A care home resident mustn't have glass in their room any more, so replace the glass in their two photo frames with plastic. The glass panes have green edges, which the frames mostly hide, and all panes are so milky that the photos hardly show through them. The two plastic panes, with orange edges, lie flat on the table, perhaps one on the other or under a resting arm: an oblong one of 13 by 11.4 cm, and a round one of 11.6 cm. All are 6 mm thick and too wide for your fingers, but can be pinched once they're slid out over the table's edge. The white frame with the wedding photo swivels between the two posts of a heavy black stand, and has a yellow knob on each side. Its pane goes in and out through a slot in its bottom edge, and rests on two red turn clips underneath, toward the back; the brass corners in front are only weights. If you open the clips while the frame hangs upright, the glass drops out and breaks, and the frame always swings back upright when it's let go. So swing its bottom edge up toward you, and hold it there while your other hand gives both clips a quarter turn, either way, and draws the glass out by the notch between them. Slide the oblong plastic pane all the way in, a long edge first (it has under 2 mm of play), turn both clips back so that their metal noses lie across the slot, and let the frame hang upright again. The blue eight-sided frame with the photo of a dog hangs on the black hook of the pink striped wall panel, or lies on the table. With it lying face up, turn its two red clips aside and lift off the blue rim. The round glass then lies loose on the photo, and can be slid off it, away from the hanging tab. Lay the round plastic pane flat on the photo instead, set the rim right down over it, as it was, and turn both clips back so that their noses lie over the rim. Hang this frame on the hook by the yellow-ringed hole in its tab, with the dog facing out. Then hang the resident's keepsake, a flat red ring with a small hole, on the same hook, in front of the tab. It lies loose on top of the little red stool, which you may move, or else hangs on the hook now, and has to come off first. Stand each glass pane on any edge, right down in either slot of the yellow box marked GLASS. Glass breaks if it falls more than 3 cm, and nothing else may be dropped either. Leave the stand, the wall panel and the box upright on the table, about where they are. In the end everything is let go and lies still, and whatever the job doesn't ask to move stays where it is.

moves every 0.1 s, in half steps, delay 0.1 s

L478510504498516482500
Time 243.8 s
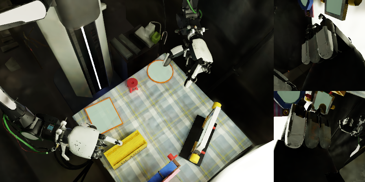C565 R471710306561550561421533552097 L536691358421508440558482421095

L460520509497532462500
L443530519498540450460
L442534528499540446460
L441532537497538444460
L434532542497536444460
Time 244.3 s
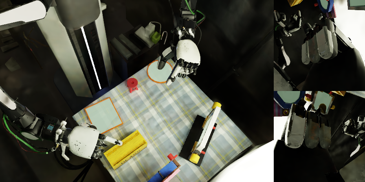C565 R471710306561550561421533552097 L524698363416539463524465409062

L435528545495534443465
L437526546495534443478
L436522543494536445491
L436522541493536447500
L436522536491538446500
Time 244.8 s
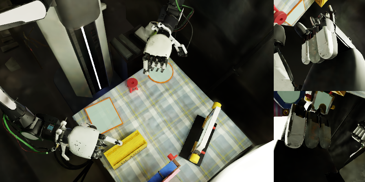C565 R471710306561550561421533552097 L507706374442580483470460414022

L433522534490538447500
L435524523491540450500
L434528518491544453500
L444536503490546452500
L449542496491546453500
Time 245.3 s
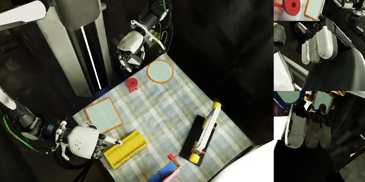C565 R471710306561550561421533552097 L495711378477596487429474434022

L466554486494538459500
L479562481498532467500
L498564482501518481500
L510562485501506488500
L511538491
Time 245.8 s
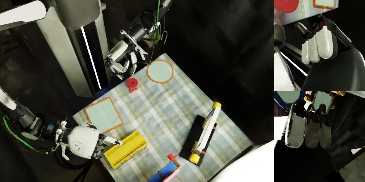C565 R471710306561550561421533552097 L488723375500599485410494457022

L506518499
L506504499
L508502498
L508502498
L508502498
L508502498
L508502498
L508502498
L507502500
L507502500
L507502500
L506502499
L511506491500496500491
L516512484499490502491
L519510479499492502494
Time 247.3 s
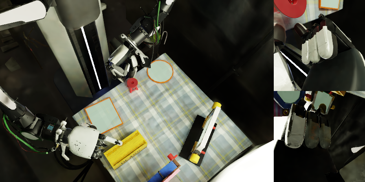C565 R471710306561550561421533552097 L490727373502599485411495455016

L516504480
L520500478
L520498475
L524500473498498496500
L529500469
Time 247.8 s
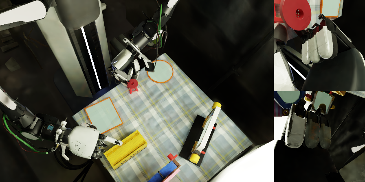C565 R471710306561550561421533552097 L493728369500599486412493453015

L531500466
L532500464
L529500464
L528500466
L519500479
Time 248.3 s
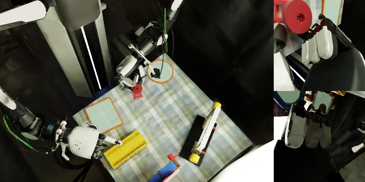C565 R471710306561550561421533552097 L497728362500599486412494453015

L512500489
L507502497
L504500498
L504500498
L504500498
L504500498
L504500498
L504500498
L504500498
L504500498
L506500499
L506502499
L508500491
L513500485
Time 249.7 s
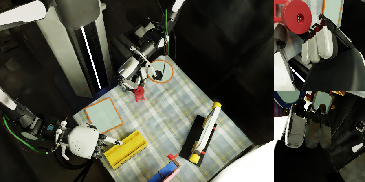C565 R471710306561550561421533552097 L499728360501599486412494453015

L514498480
L515500479
L514500480
L514500480
L514500480
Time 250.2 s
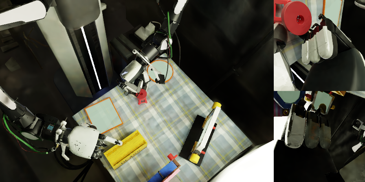C565 R471710306561550561421533552097 L502728356501599486412494453015

L514498480
L514500480
L514500480
L508500488
L503498495
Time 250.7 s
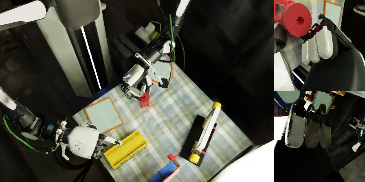C565 R471710306561550561421533552097 L505728352502599486412495453015

L499500497
hold
hold
hold
hold
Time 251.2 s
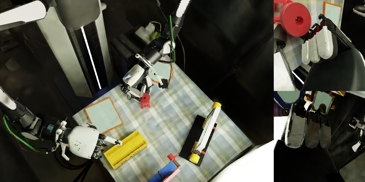C565 R471710306561550561421533552097 L505728352502599485412495453015

R514486505524500497500 L490494522
R526474508549500492500 L478490546502502501500
R533464508559502495500 L474460552
R534462511563506497500 L480430542501498503500
R536460518565508501460 L484402523502482497500
R537458523565510504460 L482396519512466496500
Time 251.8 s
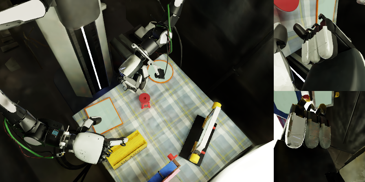C565 R477702311564512575424506564092 L500719359501599487413494451014

R541458521564514505460 L498412530518450498500
R542458524563516507468 L520432541519440496500
R545464526564518510480 L548452547516426501532
R548466528564518513492 L569450530500428493532
R550472530563520514500 L577456522494430498524
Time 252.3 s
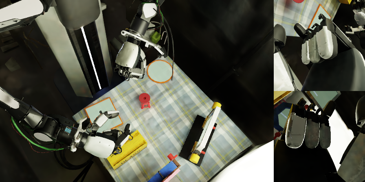C565 R489692318577471557436457563040 L505701367500600504452503412029

R554476530562522516500 L575468522492428509515
R558482533561524518500 L581472512483430510510
R563488536558524521500 L585472503478432511507
R567494537559526524500 L601474492472436510505
R570500536555528526500 L610480486468438512505
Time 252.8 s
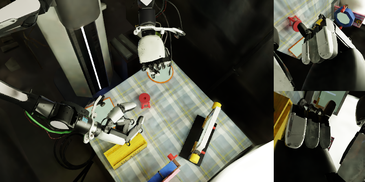C565 R502688322592464515461418541040 L522694369485598485511486402039

R574508537550530530500 L627486474462446510500
R578514539549532531500 L640488466458452508500
R584516541542534534500 L648494458459464503500
R588520541540534537500 L642500452458472505500
R596516544533538537500 L635516445456484504500
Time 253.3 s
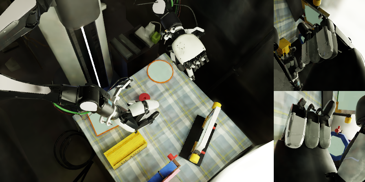C565 R517692326596490474492401512040 L548692360483583448548461422040

R599514546527544538500 L625528435452492506500
R602506563518544537500 L604540431448500508500
R603502573513546538500 L582546427440504512500
R567500558505526525500 L546538437431508516500
R529500539501508513500 L516528445424510518500
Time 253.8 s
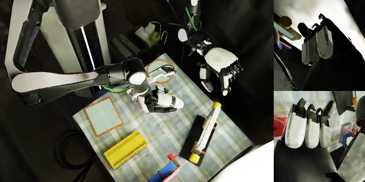C565 R536695331572525435522403487040 L573697344475544414560437451040

R504504512501504506500 L499520470454506510500
R498504496 L495520489487502501500
L498506499
L504498501
L503500502
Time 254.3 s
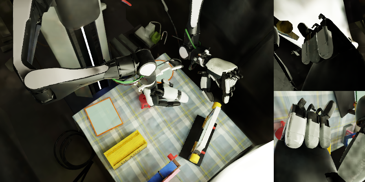C565 R538695334569528433525404486040 L573701338469518407563430466040

L503500502
L503500502
L503500502
hold
L497498491
L493496478499498497500
L487498467
L481504458
L483508471499502502460
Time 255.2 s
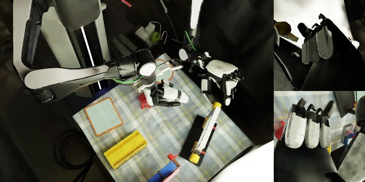C565 R538695334569528433525404486040 L572700333471518406562429467040

L489506488499502502460
L498502496502500501472
L499500497502500501478
L498500499500500500478
L498502499499500502478
L498496499506500516490
L501492498514500529490
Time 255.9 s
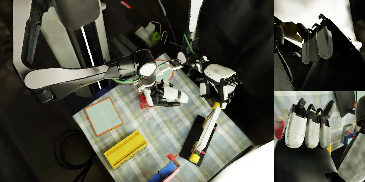C565 R538695334569528433525404486040 L571701332470519406563430466025

L504490498522498542490
L506490499524498546490
L504492501523500548490
L504492501523500548490
L504492501522498549490
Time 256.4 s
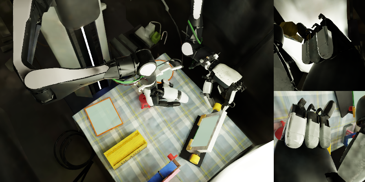C565 R538695334569528433525404486040 L571701331463524411581463456025

L507494500522498549490
L506496499524498550490
L506496499523498552490
L504498501520498545490
L500498500516498540490
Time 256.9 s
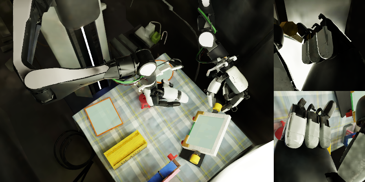C565 R538695334569528433525404486040 L571700331452527417587511453025

L498498499512498535490
L497498498511498534490
L497500498510498531490
L498500496510496528490
L501500496511496530490
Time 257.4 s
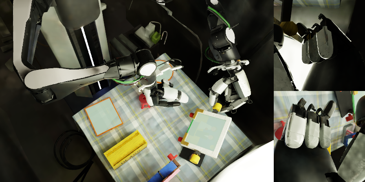C565 R538695334569528433525404486040 L571700331446525420582535455025

L501500496513496533490
L503498495516494537490
L503500495519492542490
L506500495523492548490
L506502495524494550490
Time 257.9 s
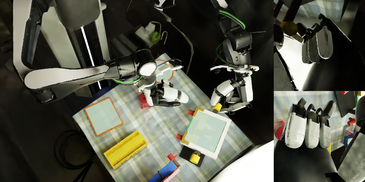C565 R538695334569528433525404486040 L571700331439519423566566464025

L498502499527496553490
L487500501529500554490
L488500499518500534490
L489502498507500515490
L494502498
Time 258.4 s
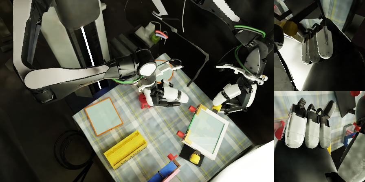C565 R538695334569528433525404486040 L571700331435512425543587477025

L494502501
L494502501
L494502501
L494502501
L494502501
L496502502
L494502501
L494502501
L494502501
L494502501
R512504494 L494502501
R525508485 L494502501
R531512483 L494502501
R536512483 L494502501
